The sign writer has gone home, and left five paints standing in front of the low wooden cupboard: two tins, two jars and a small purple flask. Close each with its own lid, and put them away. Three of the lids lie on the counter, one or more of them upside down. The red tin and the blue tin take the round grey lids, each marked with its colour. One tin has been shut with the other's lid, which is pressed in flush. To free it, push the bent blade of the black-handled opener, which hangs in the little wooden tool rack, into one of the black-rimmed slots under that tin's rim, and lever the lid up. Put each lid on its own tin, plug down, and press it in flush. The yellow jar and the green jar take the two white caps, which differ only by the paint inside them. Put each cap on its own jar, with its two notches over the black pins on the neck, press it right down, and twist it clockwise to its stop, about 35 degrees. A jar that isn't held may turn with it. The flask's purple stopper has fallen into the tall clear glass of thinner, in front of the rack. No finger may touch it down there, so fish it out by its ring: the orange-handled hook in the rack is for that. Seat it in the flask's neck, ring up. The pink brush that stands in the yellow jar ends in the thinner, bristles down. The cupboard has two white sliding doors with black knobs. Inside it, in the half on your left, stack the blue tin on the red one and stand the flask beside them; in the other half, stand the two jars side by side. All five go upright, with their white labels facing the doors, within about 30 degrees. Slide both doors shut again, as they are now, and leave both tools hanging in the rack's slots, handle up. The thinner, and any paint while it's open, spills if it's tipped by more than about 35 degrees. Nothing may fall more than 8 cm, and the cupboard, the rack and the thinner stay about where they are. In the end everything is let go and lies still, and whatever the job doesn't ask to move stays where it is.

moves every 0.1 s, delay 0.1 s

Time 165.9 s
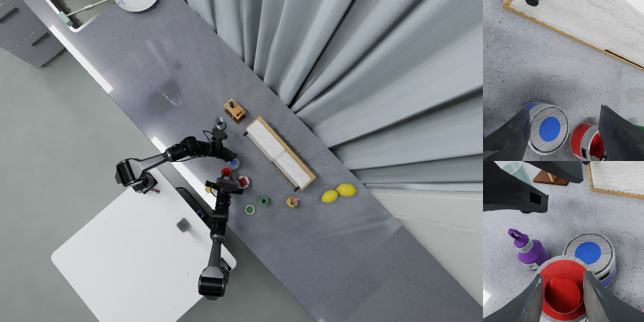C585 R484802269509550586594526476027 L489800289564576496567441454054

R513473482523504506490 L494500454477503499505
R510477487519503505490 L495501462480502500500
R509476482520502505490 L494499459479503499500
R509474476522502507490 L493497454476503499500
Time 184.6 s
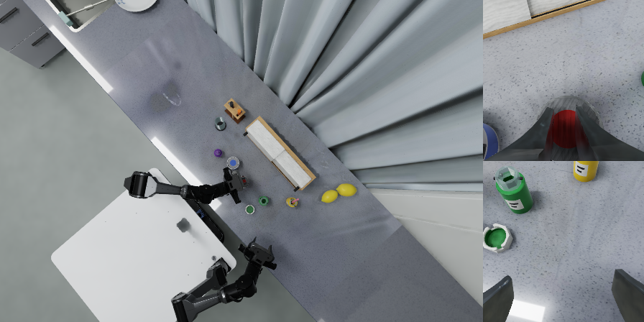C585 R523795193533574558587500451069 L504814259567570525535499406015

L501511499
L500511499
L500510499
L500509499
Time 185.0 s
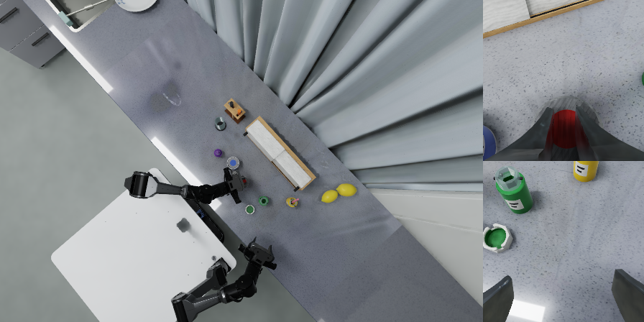C585 R523795193533574558587500451069 L504815259568570525535499406015

L499509499
L499508500
L499505500
L499504500
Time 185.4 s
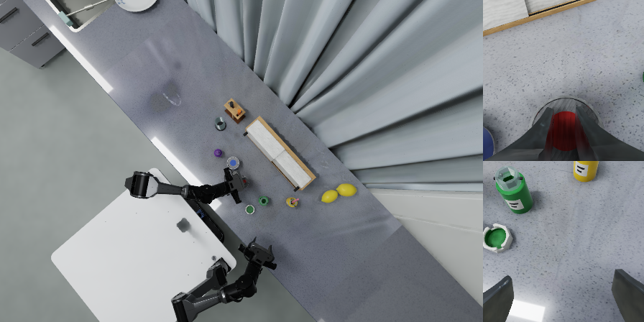C585 R523795193533574558587500451069 L504816259567570524534500406015

L499504500
L499504500
L499504500
L499504500
L499504500
L499503500
L499503500
L499503500
L499503500
L499503500
L499503500
L499502500
L499502500
L499502500
L499502500
L499502500
L499481504
L498459509
L501461523500497499500
L506465536500496495500
L510466539500496491500
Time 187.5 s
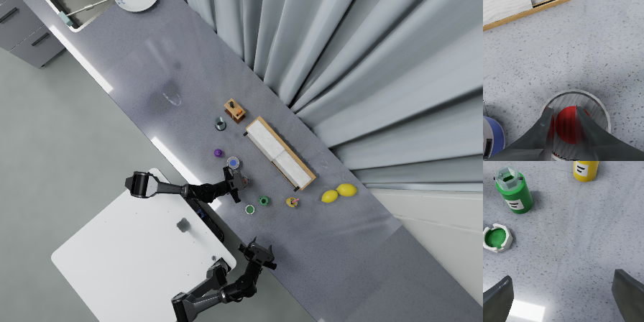C585 R523795193533574558587500451069 L502815262562575525535502406015

L511466541500496490506
L511464541501496489506
L511462539501496488500
L510461540501496488500
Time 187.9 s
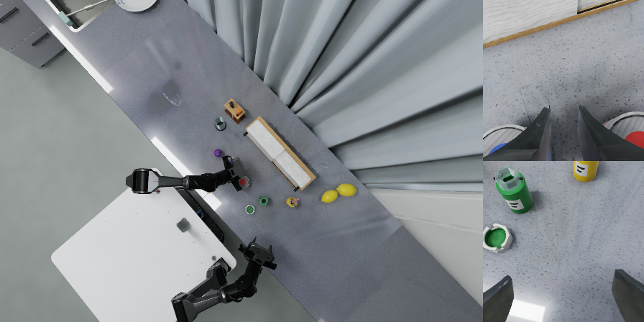C585 R523795193533574558587500451069 L502815275559575529542503409020

L509460542502496487500
L508460540502497487500
L506460541502496487507
L505460541503496488507
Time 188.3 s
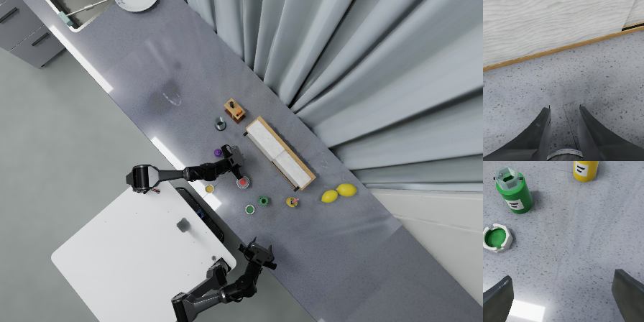C585 R523795193533574558587500451069 L502814289559573534547502412022

L504460539503496488500
L506461527503498488500
L506461522503499488500
L506461520503499488500
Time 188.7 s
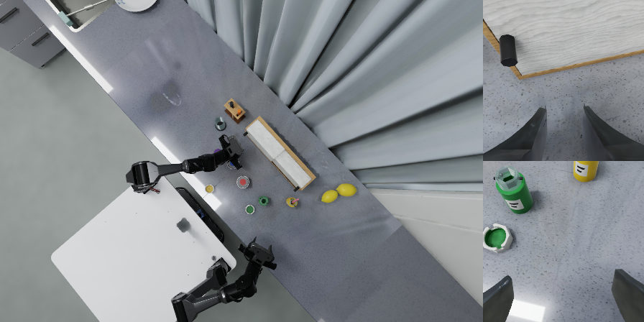C585 R523795193533574558587500451069 L500814300558572538552503415027

L505462520503499489500
L505463518503499489500
L506463515503500489500
L507463513503500489500
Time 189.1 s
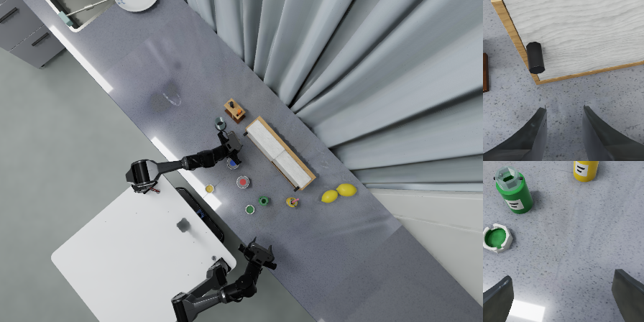C585 R523795193533574558587500451069 L499814305558572540554503416027

L506463512503500489500
L506464512503500489500
L506464512503500489500
L506464510503500490500
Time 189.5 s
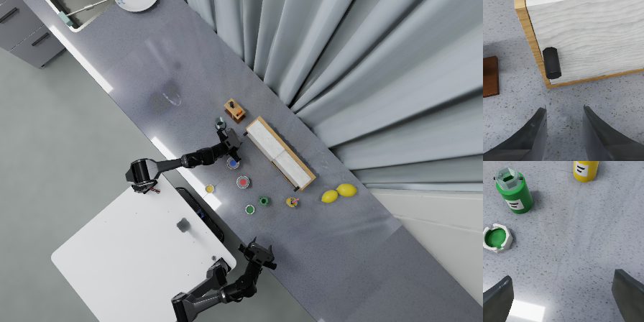C585 R523795193533574558587500451069 L498813308558571541555503417027

L507465507502500490500
L508465505502501490500
L508465504502501490500
L508464504503501490500
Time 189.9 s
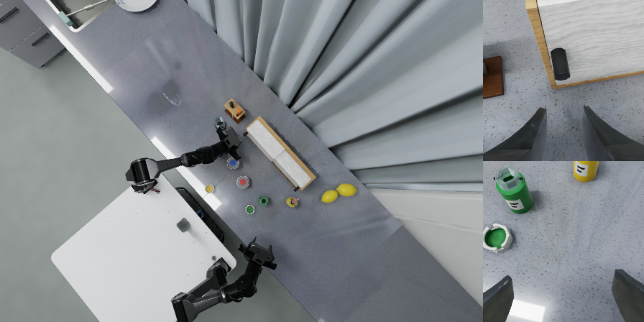C585 R523795193533574558587500451069 L498814309557571541556503417027

L508463504503501490500
L508463504503501490500
L508466503503501490500
L506472501502501492500
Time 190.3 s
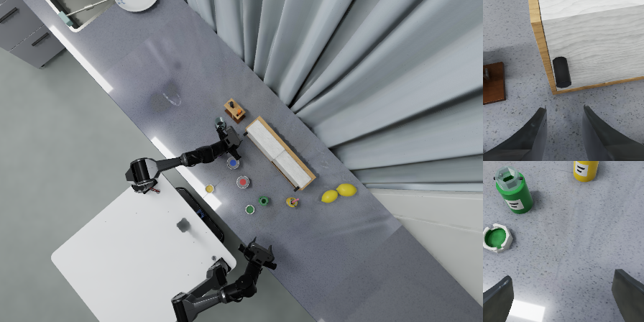C585 R523795193533574558587500451069 L499811310560569541556502417027

L503482500501500495500
L501492500
hold
hold
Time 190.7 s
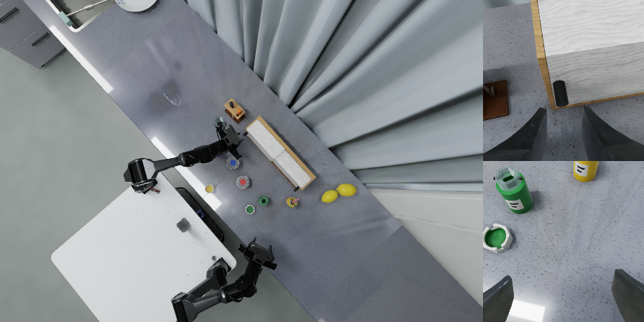C585 R523795193533574558587500451069 L500805310563565542555500417027

hold
L506506505
L512512509
L517518513
L519524514
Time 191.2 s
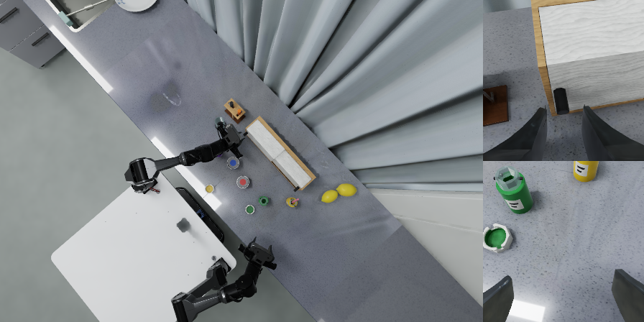C585 R523795193533574558587500451069 L502805312564564542555500417027

L513519510
L506511505
L502505501
L502502500
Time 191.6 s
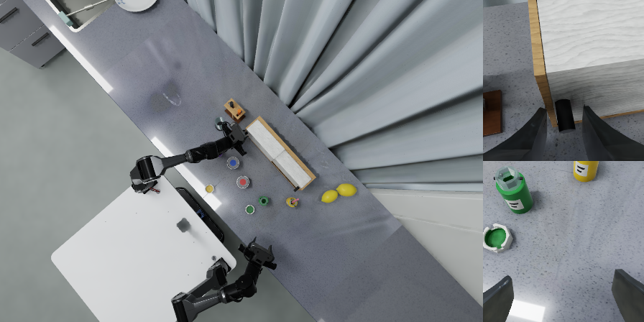C585 R523795193533574558587500451069 L505810315563565542556500417027

L502502500500500500474
L501503500500500500474
L501503499500500500487
L501503500500500501487
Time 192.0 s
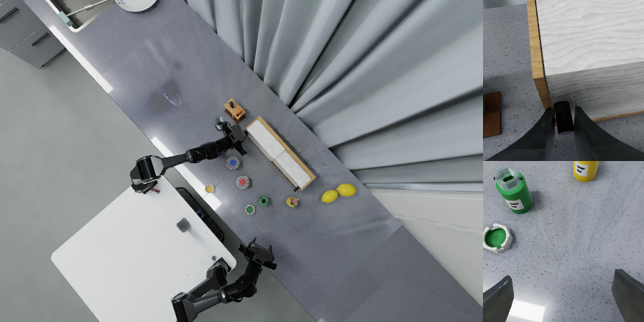C585 R523795193533574558587500451069 L506810315564564542556500417014

L500503500500500501487
L509503488
L518503476
L519503475501500502490
L523503470
L525503468
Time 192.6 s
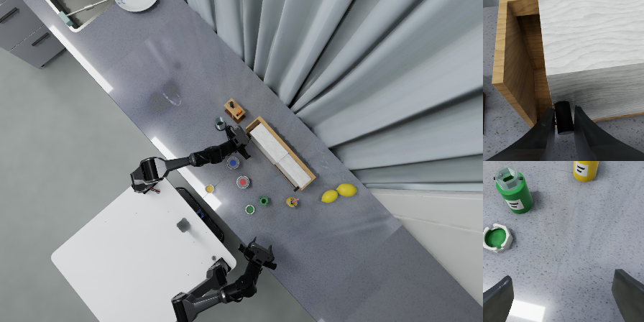C585 R523795193533574558587500451069 L510810310563565543557499418014

L520502474
L521502474
L523502471501500501490
L519502476
